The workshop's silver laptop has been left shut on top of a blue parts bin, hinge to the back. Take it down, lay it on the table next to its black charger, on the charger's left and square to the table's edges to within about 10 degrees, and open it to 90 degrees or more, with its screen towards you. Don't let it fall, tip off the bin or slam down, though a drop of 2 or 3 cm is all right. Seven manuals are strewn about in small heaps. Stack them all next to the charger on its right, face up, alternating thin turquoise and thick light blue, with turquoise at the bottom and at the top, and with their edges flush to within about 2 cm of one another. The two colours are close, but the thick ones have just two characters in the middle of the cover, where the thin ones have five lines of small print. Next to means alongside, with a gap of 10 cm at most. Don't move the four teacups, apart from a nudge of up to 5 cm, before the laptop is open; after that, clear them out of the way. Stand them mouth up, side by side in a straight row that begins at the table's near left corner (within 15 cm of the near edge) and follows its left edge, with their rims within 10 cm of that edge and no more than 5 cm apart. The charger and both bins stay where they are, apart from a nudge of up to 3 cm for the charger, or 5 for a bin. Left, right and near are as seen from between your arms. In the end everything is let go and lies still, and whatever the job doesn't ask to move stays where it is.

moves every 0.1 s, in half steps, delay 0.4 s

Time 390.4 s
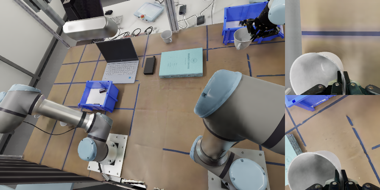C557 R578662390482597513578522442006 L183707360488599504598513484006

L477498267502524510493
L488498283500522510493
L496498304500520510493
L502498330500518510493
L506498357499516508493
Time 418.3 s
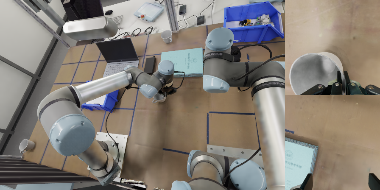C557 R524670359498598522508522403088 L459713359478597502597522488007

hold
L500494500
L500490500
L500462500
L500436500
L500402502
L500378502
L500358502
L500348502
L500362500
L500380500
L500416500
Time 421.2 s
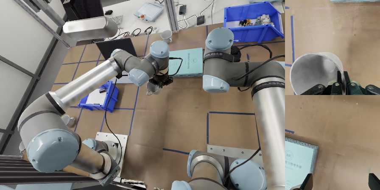C557 R524670359498598522508522403088 L459682358478598503597522488007

L476504542
L460506569498500498493
L439510599497500496493
L415512627495500495493
L388516653495498493493
L359518674494498491493
L328522691494500491493
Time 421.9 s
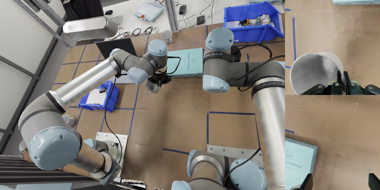C557 R524670359498598522508522403088 L456683363478597502597522488007

L360516650497500492493
L332518656497500492493
L301520661499500492493
L336516627499500492493
L295520638499500492493
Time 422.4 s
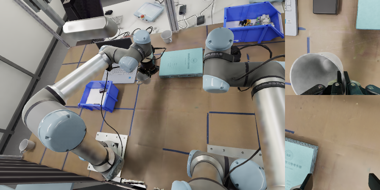C557 R524670359498598522508522403088 L438686385481598499598519488007

L255522640501500492493
L295518611501500494493
L249520614503500491493
L310514580501502494493
L256518583503502493493
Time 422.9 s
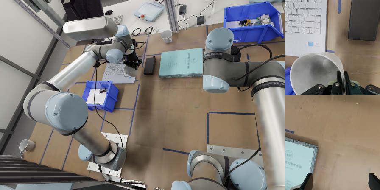C557 R524670359498598522508522403088 L412689407485599497598514488007

L202522577503502493493
L248518560
L198522548505502495493
L274516527
L219520514
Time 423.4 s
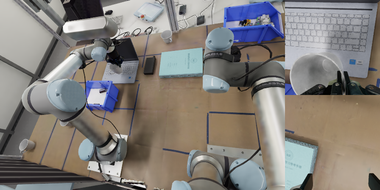C557 R524670359498598522508522403088 L377692423489599498599511487007

L286514505
L225518487506500499493
L287512485
L226516460506500501493
L290512464
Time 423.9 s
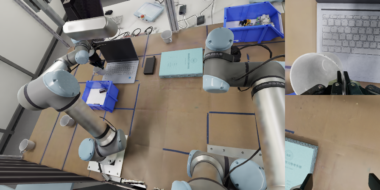C557 R524670359498598522508522403088 L337696429491600499599509487007

L230516433507502503493
L293512443
L237516410505502503493
L300512426
L251516387505502503493
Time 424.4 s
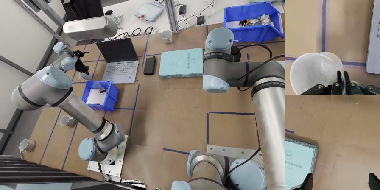C557 R524670359498598522508522403088 L300698426491600502599509487006

L309510408
L264514367503502506493
L321510394
L282514352503502508493
L336510384
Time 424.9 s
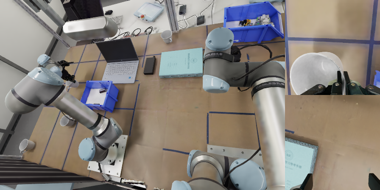C557 R524670359498598522508522403088 L265701414490599504598510486007

L303512341503500508493
L284514301501500508493
L324512331501500506493
L315514300499502508493
L318512282499502508493
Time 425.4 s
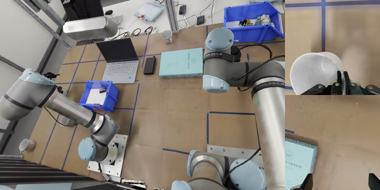C557 R524670359498598522508522403088 L235703396487599505598513485006

L359510324499502508493
L360510305499502508493
L369510300499502508493
L376510289497500509493
L387508293497500509493
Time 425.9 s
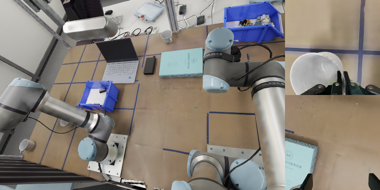C557 R524670359498598522508522403088 L207705367484599505597517485006

L406506312497500507493
L427504343497500507493
L448502387
L466500426
L479500459
